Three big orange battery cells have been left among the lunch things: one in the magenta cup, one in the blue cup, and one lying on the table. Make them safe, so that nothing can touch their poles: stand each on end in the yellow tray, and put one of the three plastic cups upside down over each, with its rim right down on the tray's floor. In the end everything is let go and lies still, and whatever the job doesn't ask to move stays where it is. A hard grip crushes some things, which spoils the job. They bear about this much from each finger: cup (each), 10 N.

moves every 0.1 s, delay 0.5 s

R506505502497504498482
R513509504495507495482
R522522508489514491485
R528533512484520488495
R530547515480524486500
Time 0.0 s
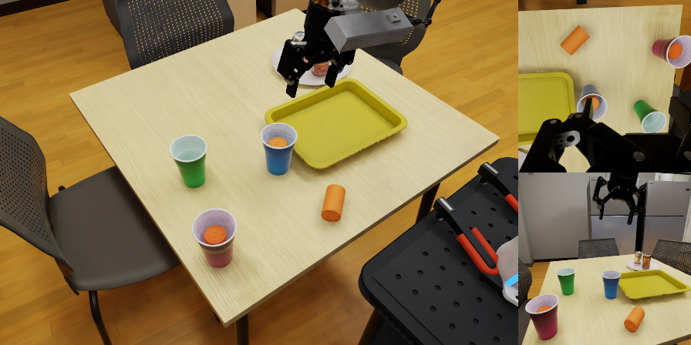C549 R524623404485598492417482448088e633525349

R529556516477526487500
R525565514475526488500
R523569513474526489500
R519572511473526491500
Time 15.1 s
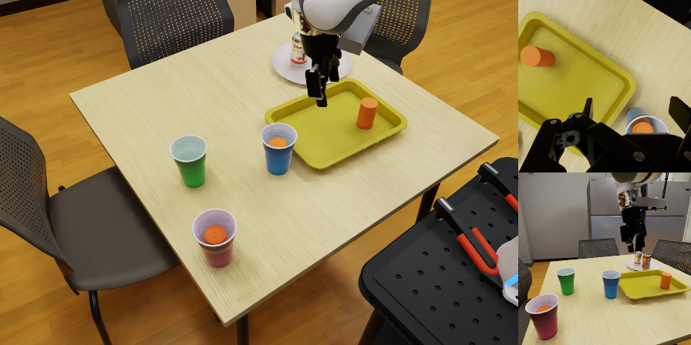C549 R540651437525597495464504407088e609533374

R474519495501463482500
R474520495503463482500
R475521495505464483500
R476523495506464484500
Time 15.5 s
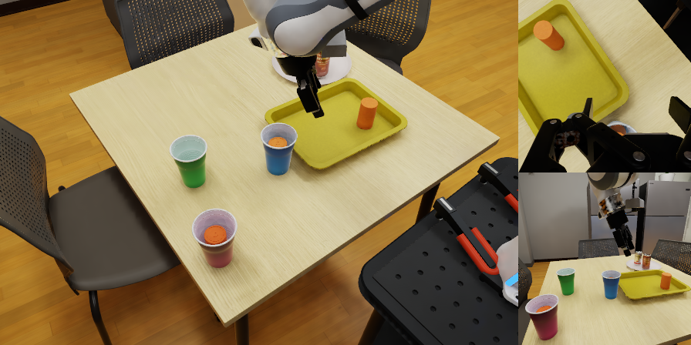C549 R534653432543590506502505400088e600537376

R477524495507464484500
R480527494509464485500
R482529494510464486500
R482532493511463488500
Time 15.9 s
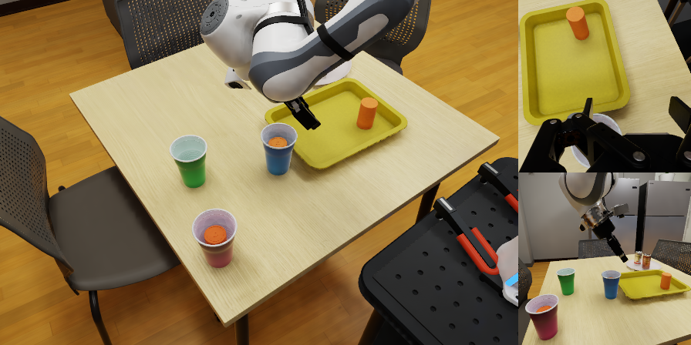C549 R529657429553580528540505409088e591542375

R482534492511463489500
R484541493511463490500
R485548494512464492500
R486560496512467494500
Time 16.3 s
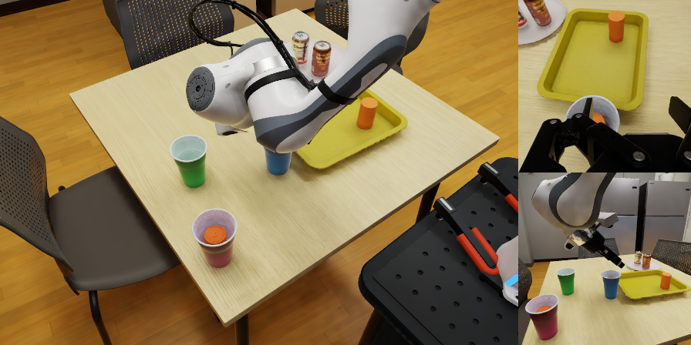C549 R523662427550566556571505430088e585546371

R488569498511469496500
R490565499508476497500
R492557500506481498500
R494539500502489500500
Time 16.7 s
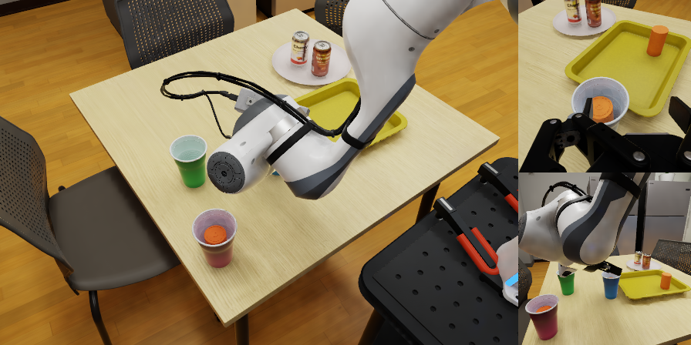C549 R518669425531550581593502463088e580549367

R494524500500494501500
R495514499
R495509500
R496509500
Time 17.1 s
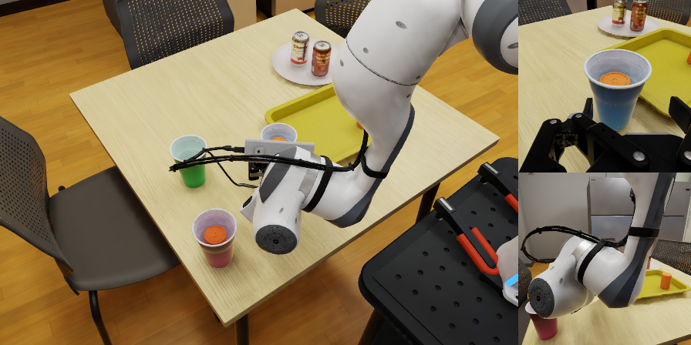C549 R515685425506537593600500494088e573556364

R496510500
R497509500
R498508500
R499506500
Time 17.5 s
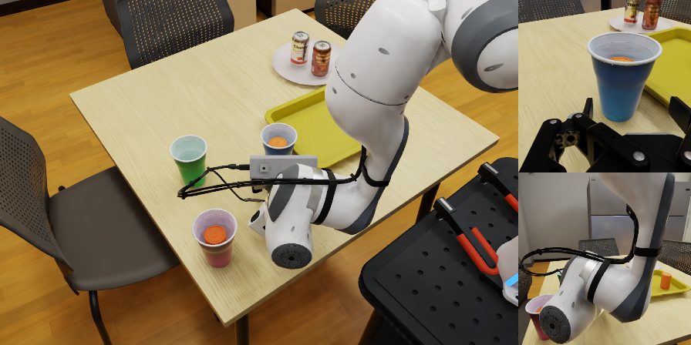C549 R514690425499533594600499501088e569561364

R499505499
R499503499
hold
hold
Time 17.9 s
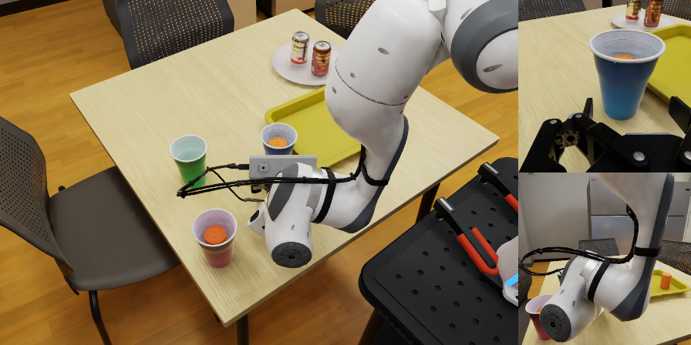C549 R513691425499535594600500501088e569561364

hold
hold
hold
hold
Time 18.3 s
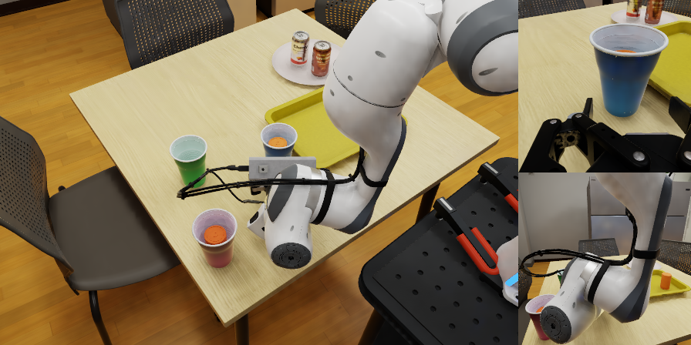C549 R513693424498536593600500502088e568562364

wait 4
R500505511
R500510521
R499519533
R498527542
R498528538
R497526531
R496519518
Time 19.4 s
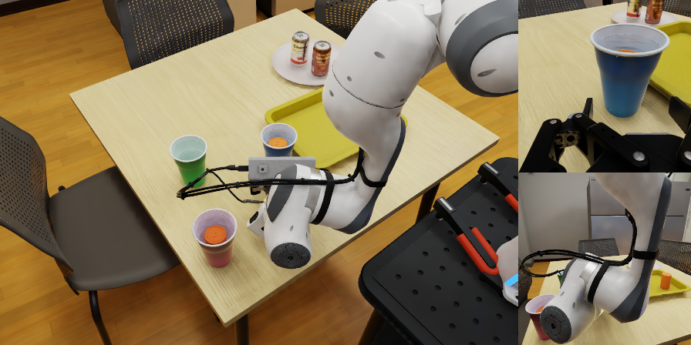C549 R513693426498535594600500502088e568563364

R495513507
R495508501498500500480
R496505499498500500480
R498504499498500500483
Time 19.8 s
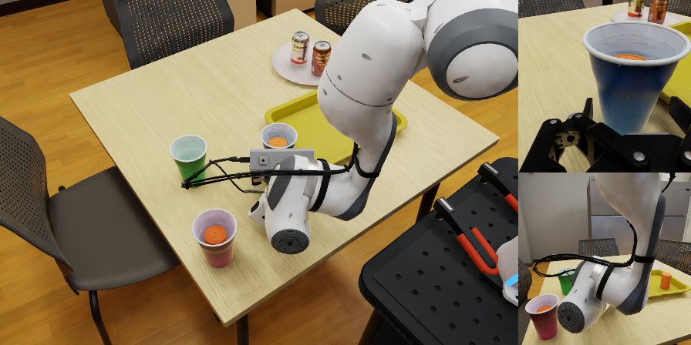C549 R514698436499534594600500502088e566567368

R499504500499500500492
R500504500
R500503500
R500503500
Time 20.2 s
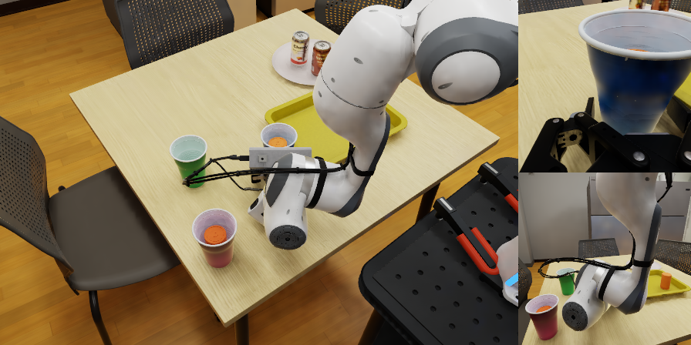C549 R513701440499535594600500501080e565570370

hold
hold
hold
hold
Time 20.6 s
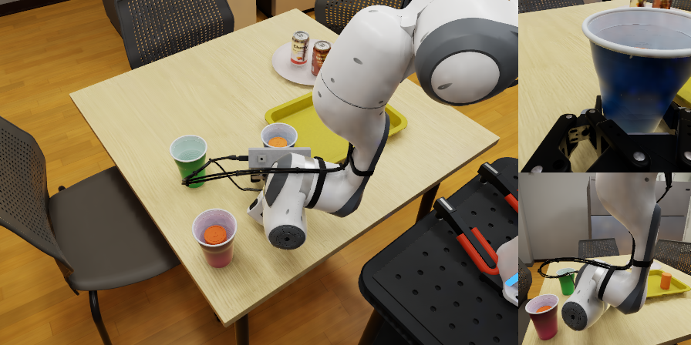C549 R513701440499535594600500501068e565570370

R499490500
R500480500
R492468495497498499500
R486458490493495499500
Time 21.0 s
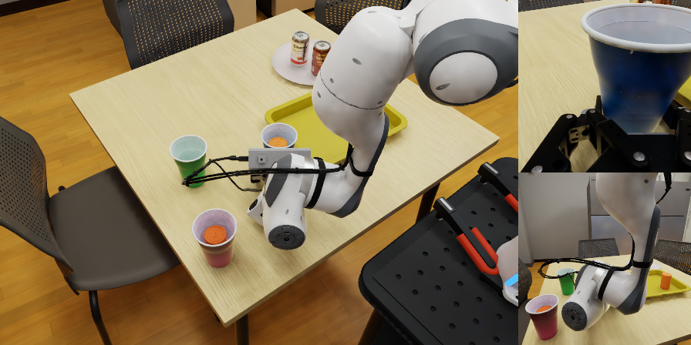C549 R513702440499536593600500501067e565570370

R473462478482492498500
R465469469472490497500
R468481469466490495500
R474490472463491493500
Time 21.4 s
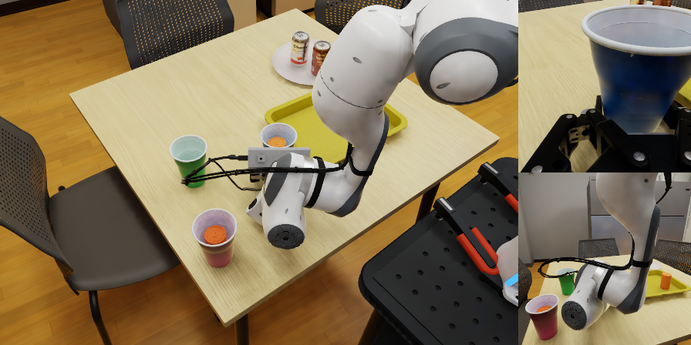C549 R512701440499536593600501501067e566569371

R485507485463494493500
R493523495464496493500
R497529509475498495500
R496532519485499497500
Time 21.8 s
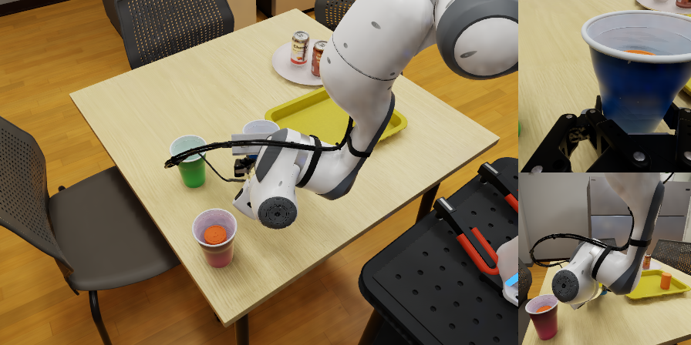C549 R500695434491553584599501510067e571562373

R493529522492500498500
R490526521496500498500
R490518513497500499521
R492512505498500499521
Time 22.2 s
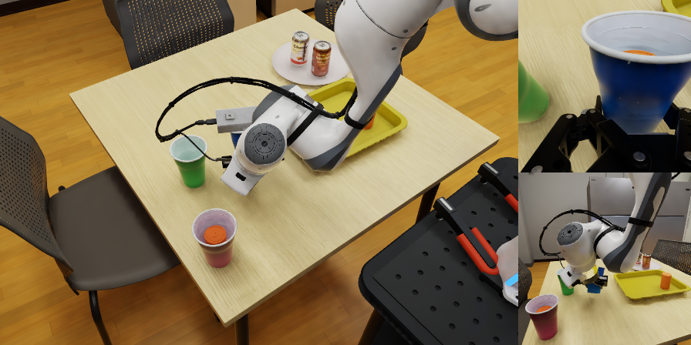C549 R495695430490580559599500516067e578558382

R495503501500500499518
R497496499502500499509
R497481503508500500500
R498468507515500501500
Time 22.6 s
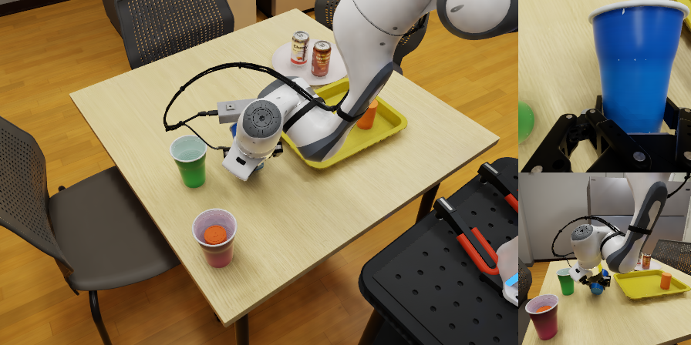C549 R495702438491585552599500516067e578563389

R500462508517500501500
R501461507517501502500
R505470502512502501500
R509481499508502500500
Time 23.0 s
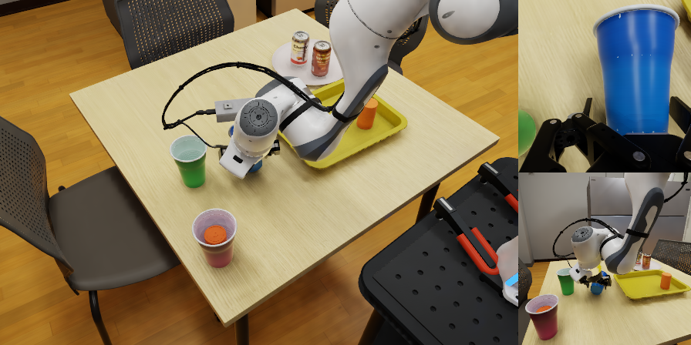C549 R493703441490585552599501517088e577565390

R512489498505502499500
R513492498503502499500
R512493497503502499500
R511493497503502500500
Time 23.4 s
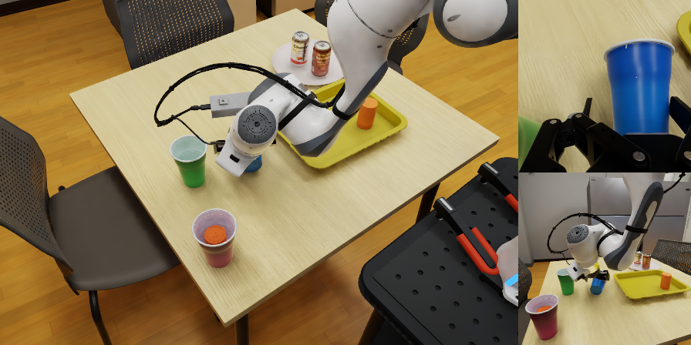C549 R489695444488577563598501518088e576563386

R508493496
R506494496
R503496498
R502498500
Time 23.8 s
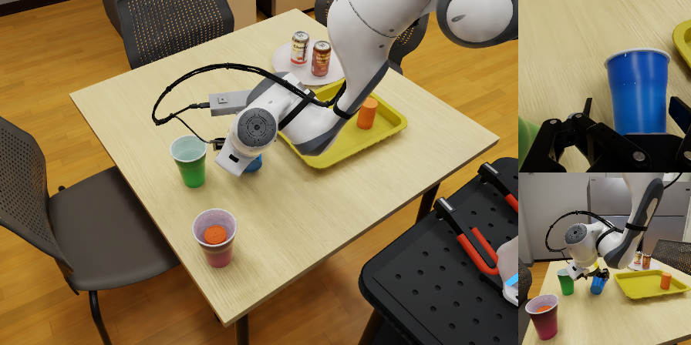C549 R490693445488575565598500518088e576562385

hold
R499502501
R498502501
R498502500
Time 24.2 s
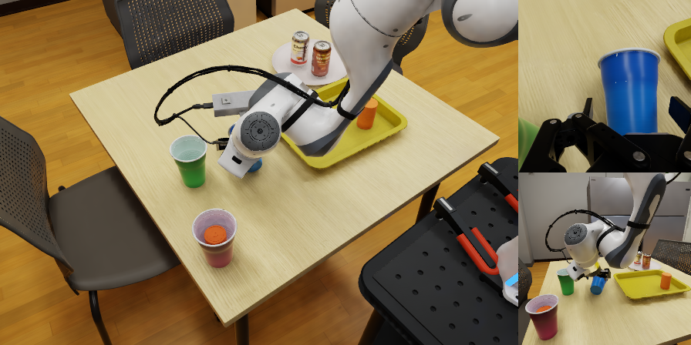C549 R492692444489573567599500517088e576560383

R498502500
R498502500
R498502500
R498502500
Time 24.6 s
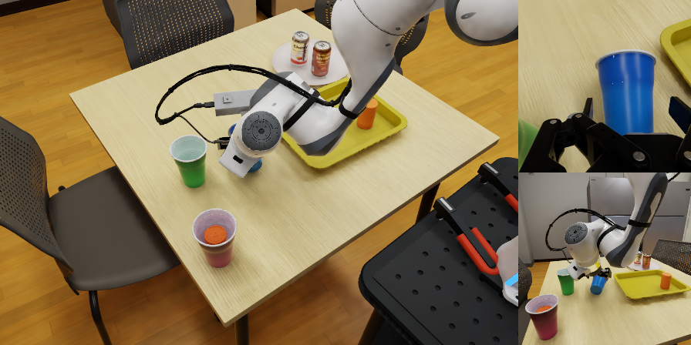C549 R493691444489573568599500516088e577559382

R498502500
R499505501499499500479
R499507501499499500479
R500510502499500500482
R500512502499500500492
R499515502
R498517503
R497518503
R496518504
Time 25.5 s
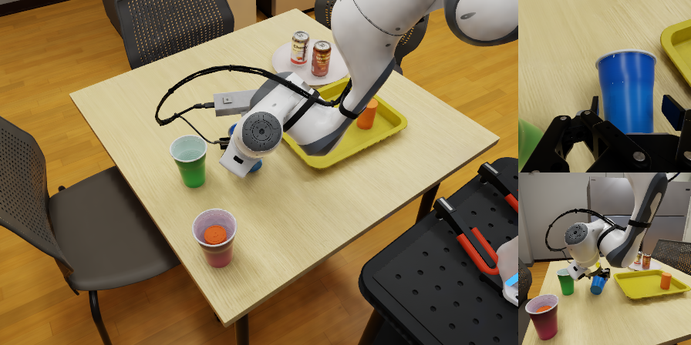C549 R493691444489573568599500517071e577559382

R495517504
R494516504
R494512504
R494509504
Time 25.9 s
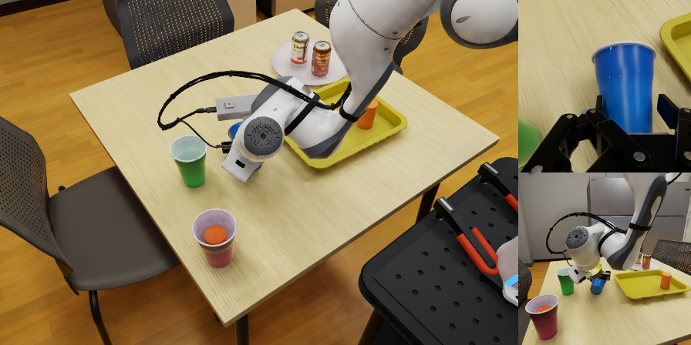C549 R494694443489573568599499517067e576561383

R495507503
R496507502
R496507502
R497507500
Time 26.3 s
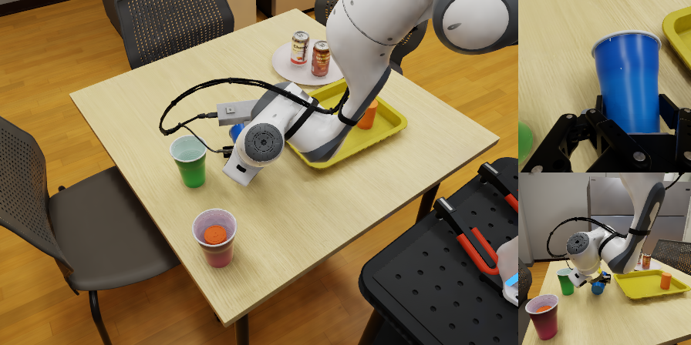C549 R494698444490573568599499516067e575563383

R499506499
R500506498
R501505498
R501505498
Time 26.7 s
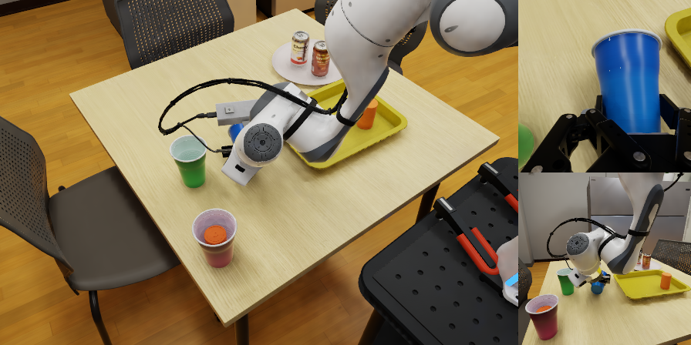C549 R493698444489573568599499516067e574564384

R501505498
R501504498
R501504497
R501504497
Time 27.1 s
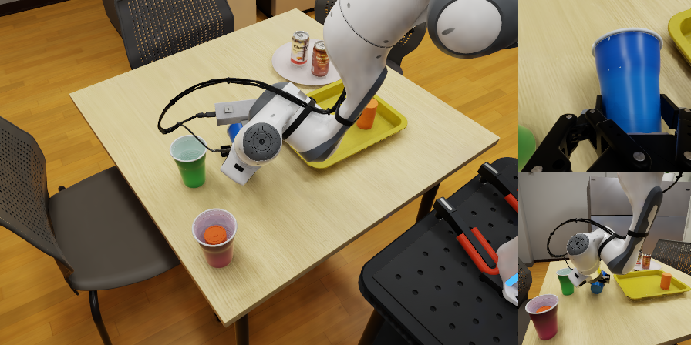C549 R492699445489573568599500517067e574564384

R501504497
R501504497
R501504497
R501504497
R501497499495499499500
R500490502491499498500
R499483505485498497500
R500476507481498495500
R500472510476498494500
R500469510474498494500
R500470511471498494500
R500473512469497494500
R499478511467497492500
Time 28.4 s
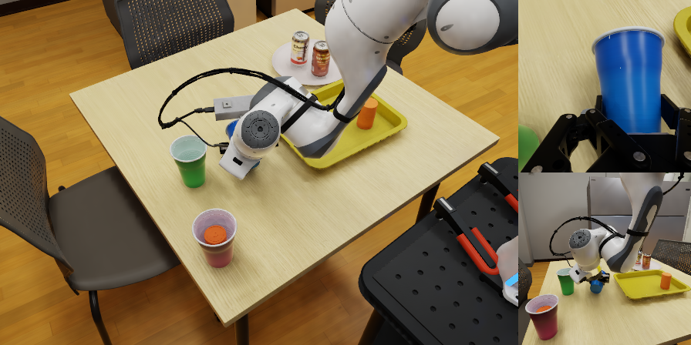C549 R492699445488577563599501517067e575565386

R496484510465496492500
R493490503470496494500
R491494496477496497500
R493495479485496498500
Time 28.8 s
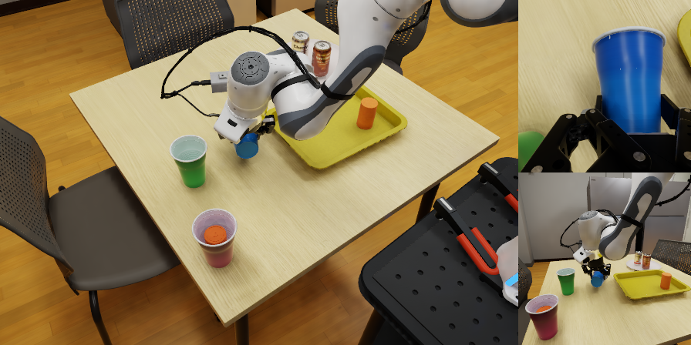C549 R491695450492591541599501516067e582564396

R496494464490495499500
R501489448493495498500
R508486437494495498500
R513472440494497498500
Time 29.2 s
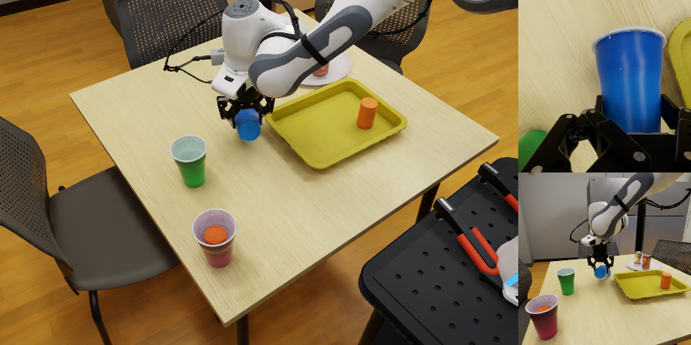C549 R492690458499599511599499515067e589569407

R516457447493498497500
R518450461494498497500
R520448471494498496500
R521460477495498496500
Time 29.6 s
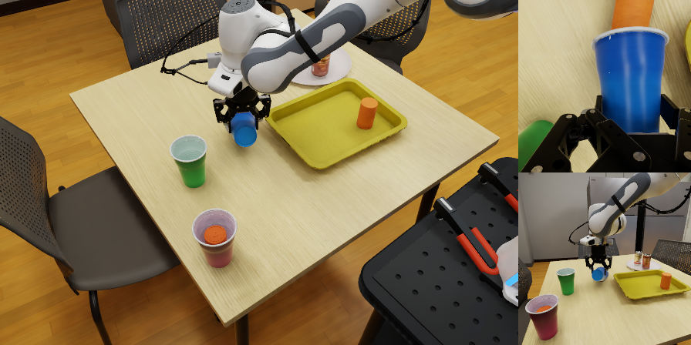C549 R490692452499600503599501516067e589572409

R519473480496497496500
R518482480496496497500
R516486480496496497500
R515486481496496497500
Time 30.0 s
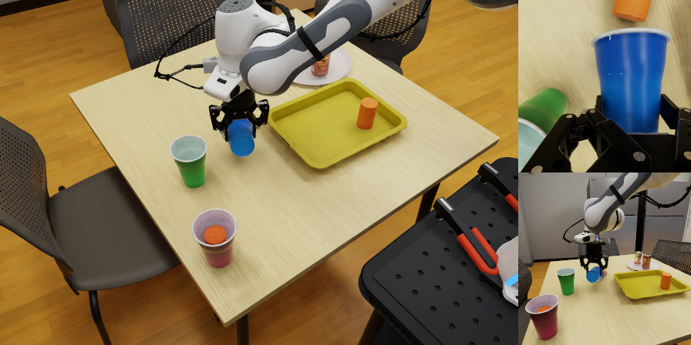C549 R489686442498600498599502517067e590567407

R513485482497496497500
R512485485498496497500
R509487490499497498500
R506491496
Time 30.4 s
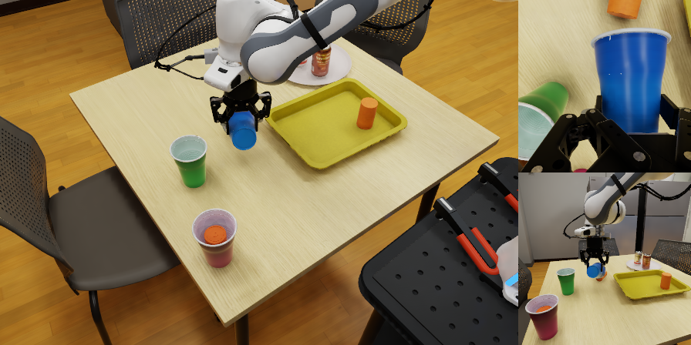C549 R490681441499600497599502515067e592563405

R503496500
hold
R499503501
R497503501
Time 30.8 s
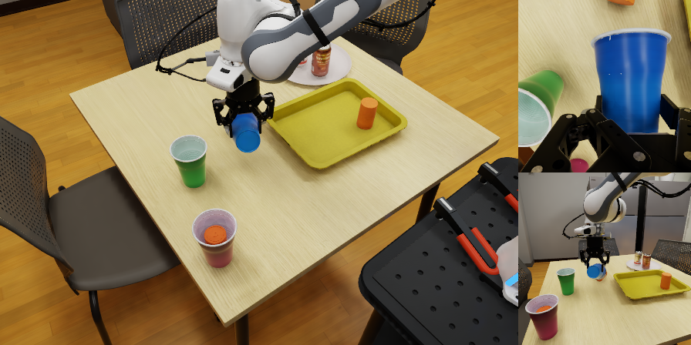C549 R493679437501600494598500518067e594561405

R496503501
R496502501
R496502501
R496502501
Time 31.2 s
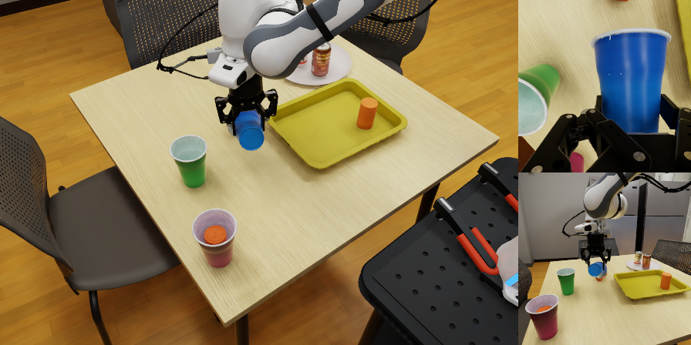C549 R495676436502600494598499519067e595559403

R496502501
R496502501
R496502501
R496501501
R496500501
R496500501
R497500501
hold
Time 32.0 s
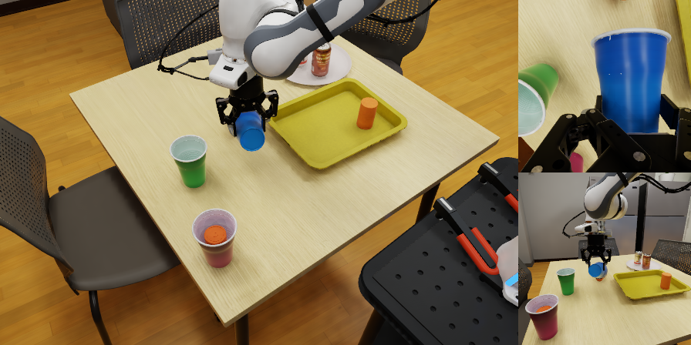C549 R495677436502600494598499519067e595559403

hold
hold
hold
hold
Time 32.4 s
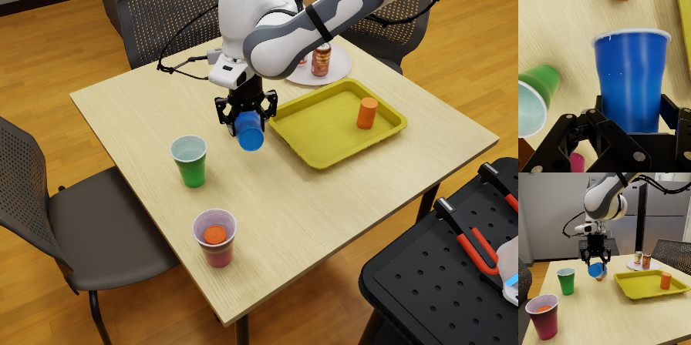C549 R494677436502600494598500519067e594560404

R505489502498502500500
R508479504496503499500
R521460508489508498500
R534444512484511497500
R551439520478515498500
R563441525474517498500
R573453528472518499500
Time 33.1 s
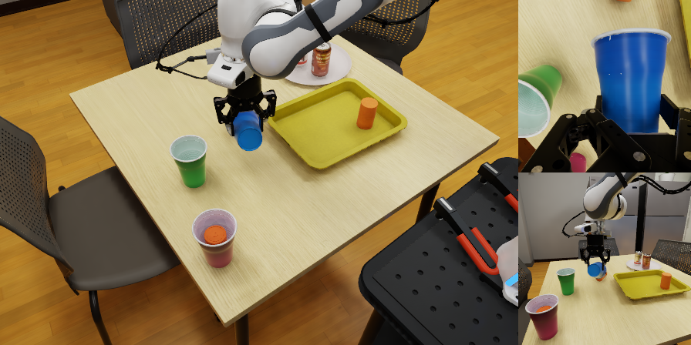C549 R493677436501600493598500518067e595560404

R576464528472518501500
R576474526472517502500
R575480524473517503500
R573485524473517505500
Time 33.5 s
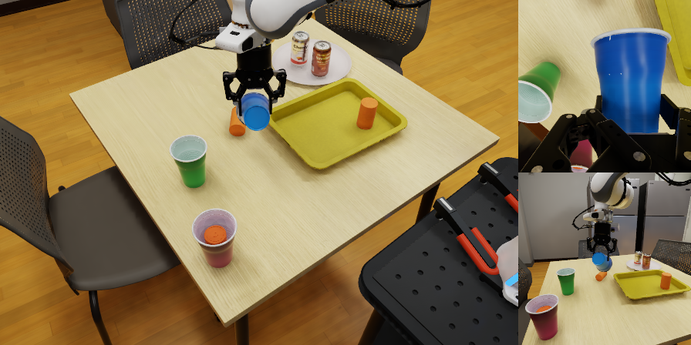C549 R501664441500597477600501505067e601557406

R571490526473517507500
R571497527473517509500
R570502529473517510500
R567509528472518512500
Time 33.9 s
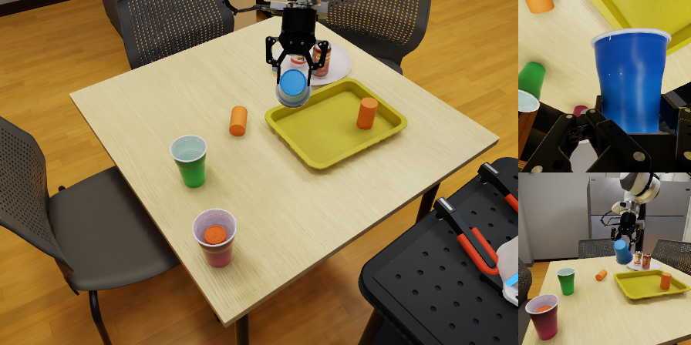C549 R521654451493589454599501486067e614555411

R563513528471519514500
R553520525474517514500
R545525522477515514500
R530525515483511511500
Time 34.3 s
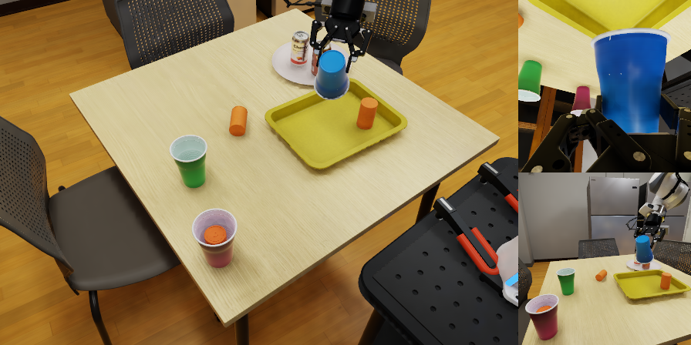C549 R547651462475571434594500465067e629559417

R519522510487507509500
R508510505492503506500
R502500502496500503500
R500494500
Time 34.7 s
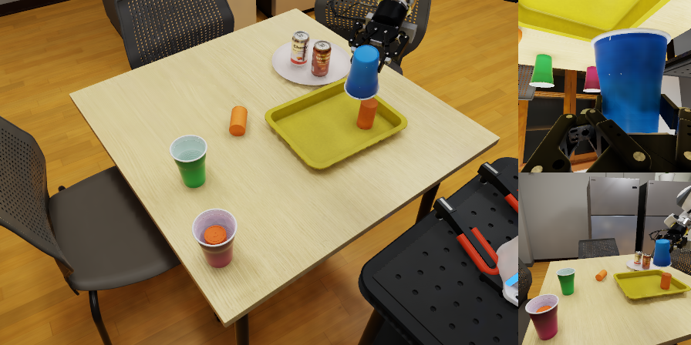C549 R567657471453548426584500446067e642571424

R501491499
R501491498
R502492497
R502494497
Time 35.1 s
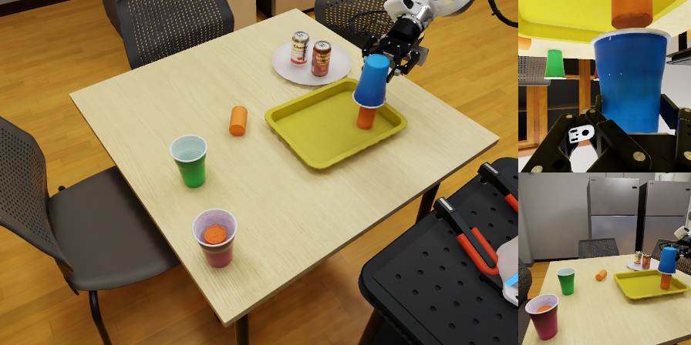C549 R574665475442534426578500438067e649583428

R502497497
R502498498
R502499499
hold
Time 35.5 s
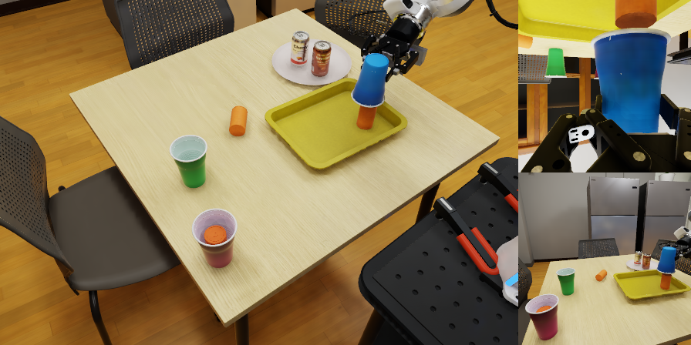C549 R573664475442534426579501439067e648584429

hold
hold
hold
hold
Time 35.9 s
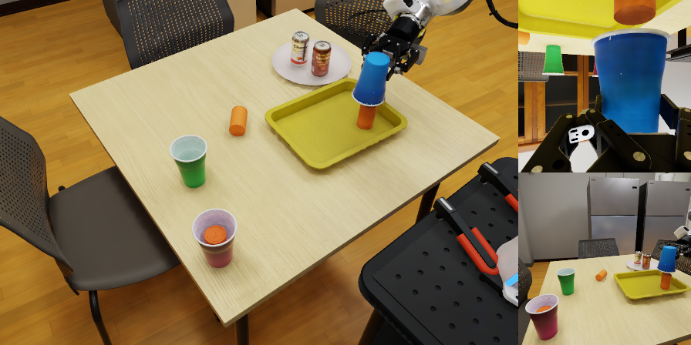C549 R574663475443533425580501439067e648584429

hold
hold
hold
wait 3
R501508500503500498500
